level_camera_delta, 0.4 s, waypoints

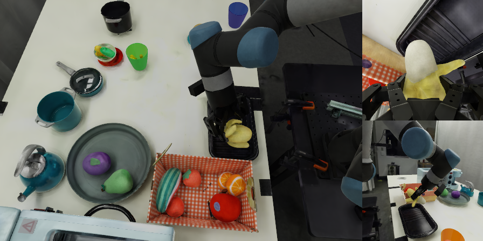R 150 641 292, 32 81 -50, 79 6 61, 48. Camera 750, 1 89 46, 100 -1 0

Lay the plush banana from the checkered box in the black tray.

R514522506500510491460
